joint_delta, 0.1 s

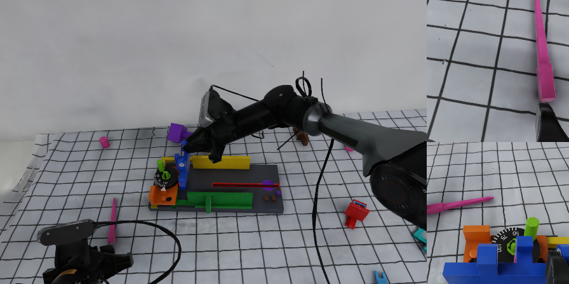R joints 29 134 -111 67 55 -94, 433 105 142, 4 86 -50, 100 -6 -2, 12. L joints -30 73 -6 -73 -29 38, 230 276 55, 67 12 -73, 18 -98 1, 27. Camera 24 39 577, 69 2 -72, -1 -100 -4

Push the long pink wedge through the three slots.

R500500500500500500488 L567610495741472295501
